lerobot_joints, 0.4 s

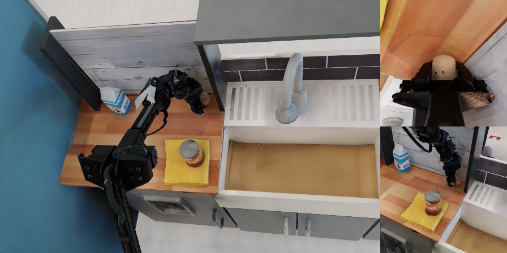R joints 0 36 -5 -10 44 63, 438 -16 26, 25 -12 -96, 81 56 14, 34. Camera 9 -246 797, 41 27 -87, 11 -96 -24
{"j1.pos": 0.1, "j2.pos": 36.4, "j3.pos": -4.6, "j4.pos": -9.8, "j5.pos": 44.3, "j6.pos": 62.7, "grip.pos": 63}

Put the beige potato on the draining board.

{"j1.pos": 0.1, "j2.pos": 34.1, "j3.pos": -4.4, "j4.pos": -9.0, "j5.pos": 46.9, "j6.pos": 61.9, "grip.pos": 35}
